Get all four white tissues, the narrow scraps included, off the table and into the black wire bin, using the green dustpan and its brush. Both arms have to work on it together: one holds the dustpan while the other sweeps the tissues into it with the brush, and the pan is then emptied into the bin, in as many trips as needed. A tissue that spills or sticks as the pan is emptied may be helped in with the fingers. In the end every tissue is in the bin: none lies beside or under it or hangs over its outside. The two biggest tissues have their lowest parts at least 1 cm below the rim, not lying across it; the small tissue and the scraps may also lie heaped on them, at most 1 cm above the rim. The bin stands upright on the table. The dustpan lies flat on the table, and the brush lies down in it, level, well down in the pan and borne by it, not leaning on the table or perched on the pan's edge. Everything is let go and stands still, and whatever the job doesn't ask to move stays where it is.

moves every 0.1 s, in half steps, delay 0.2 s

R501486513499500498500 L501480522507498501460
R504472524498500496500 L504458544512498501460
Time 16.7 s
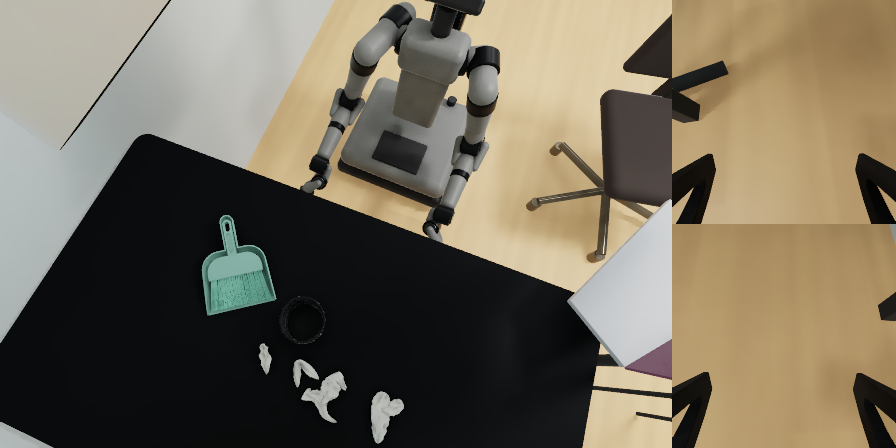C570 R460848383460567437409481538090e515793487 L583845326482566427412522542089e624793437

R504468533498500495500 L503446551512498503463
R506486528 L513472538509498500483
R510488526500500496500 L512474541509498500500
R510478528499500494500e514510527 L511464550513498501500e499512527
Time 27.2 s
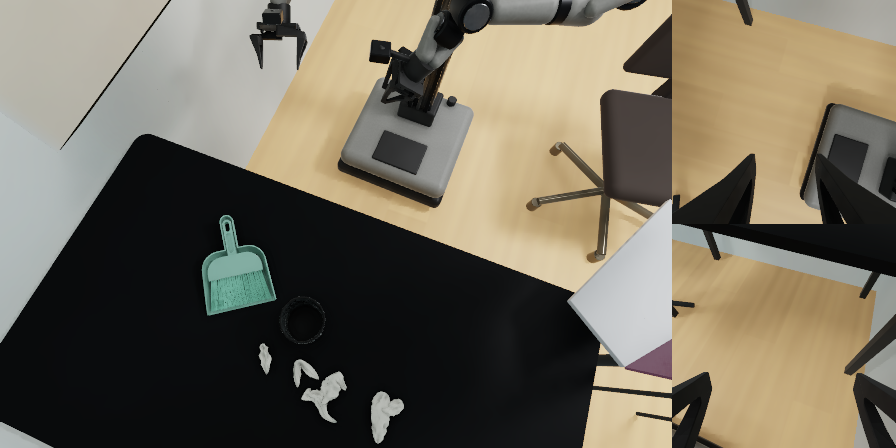C570 R466693431500558418400501501090e520640537 L529684404450586507517502599037e633621415

R537496529496478500500 L482496534494540496500
R541496532494474501500e525492522 L478494538495540498500
R541496532494474501500e528496518 L480496535494540496500
R537502538495476502500 L483496536494540496500
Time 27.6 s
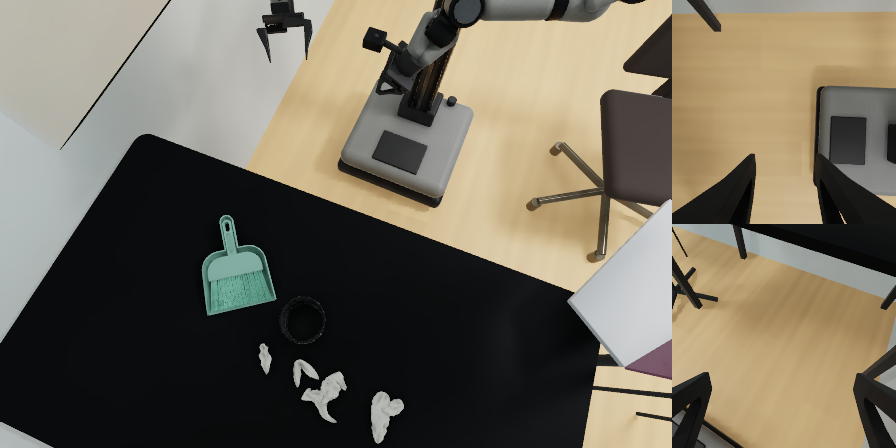C570 R474691435514554417401502484090e522637542 L527685412457588518543503590037e629614411

R541506543496476500500 L481494537492540497500
R542506545496476502500 L481496537492540497500
R547506547496476502500e537498514 L480498539494540496500
R553506551496474502500e554508509 L481498537494540496500
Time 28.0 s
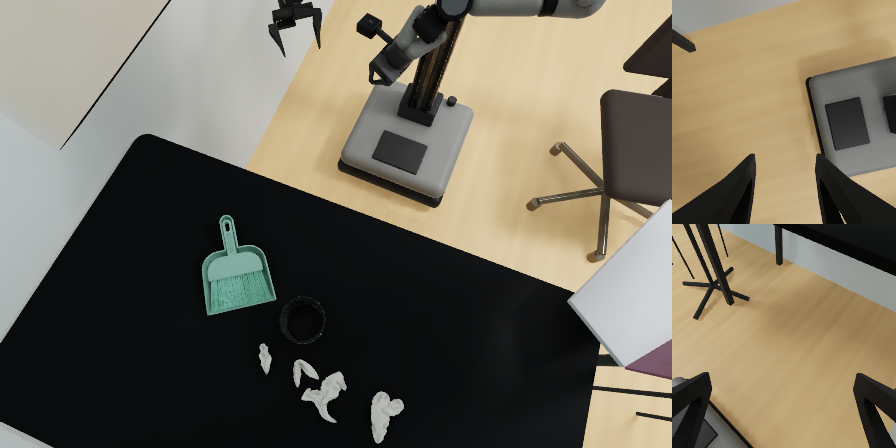C570 R482691443529551419406501467090e527636546 L525686420466590526566503575037e623610408

R551506550496480500500 L483498536494538496500
R544506546497484499500 L485496531497532497500
R536502537498488501500e575526478 L487496525497528497500
R527500527496492502500e562520477 L490498517495522498500
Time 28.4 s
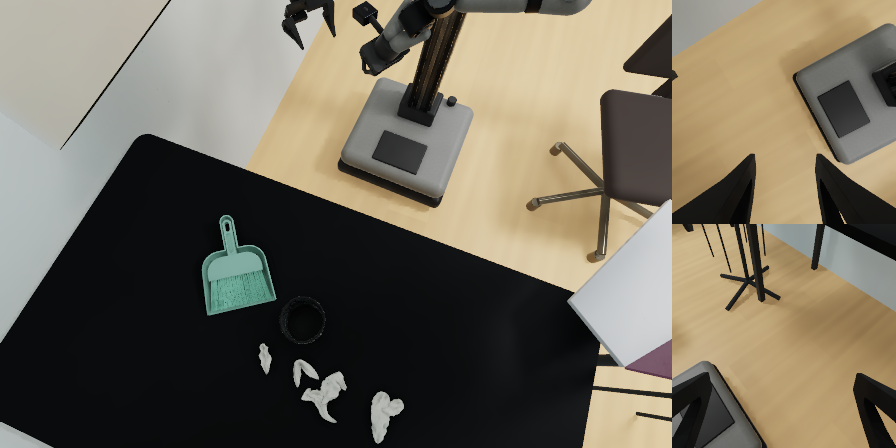C570 R493692452543549424413501451090e536638546 L522686427475591532582502557037e617607407

R520498520496494502500 L492498517496518500500
R516498517499494503500 L493498514497514499500
R514500516500494504500 L496500511497512499500
R513500514 L495500509496510500500
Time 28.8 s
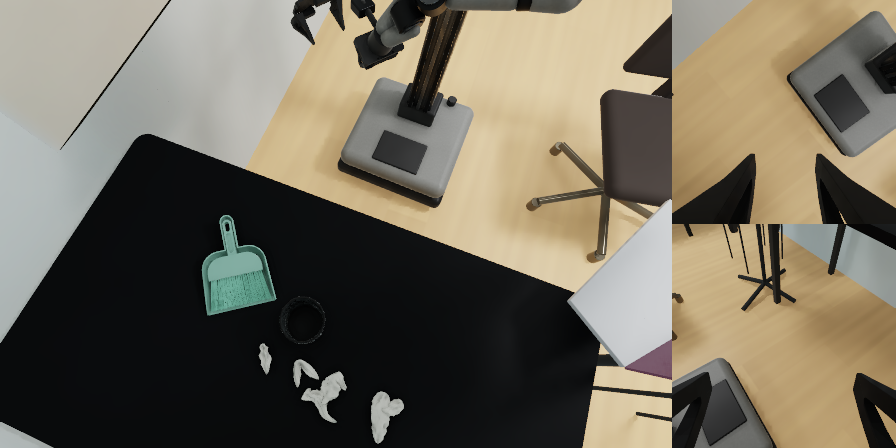C570 R497693456548548426416502446090e545641543 L521686430480592534588502547037e613606406

R510498513499496503500 L497498508496510500500
R510498513499496503500 L497498508497510499500
R512500512499494503500 L497498508497510499500
R509500509 L497500508497508499500
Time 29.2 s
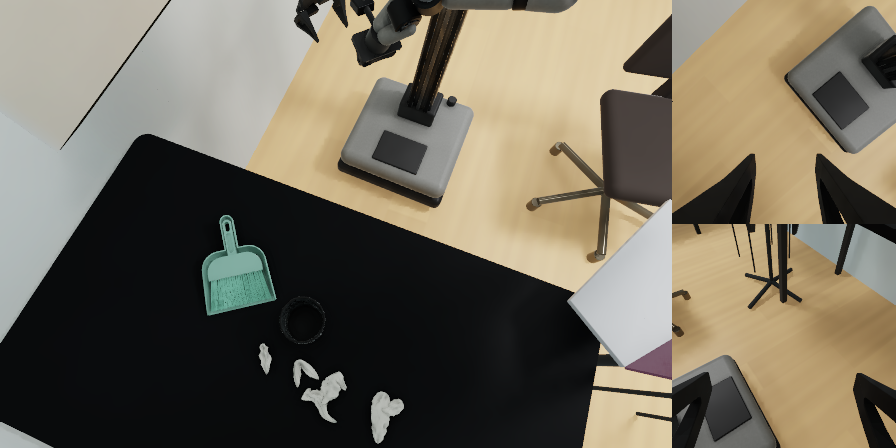C570 R500693458550547428417501444090e548642541 L520686432482592534591502542037e611606406

R503500507 L498498505497506499500
R500500504
hold
hold
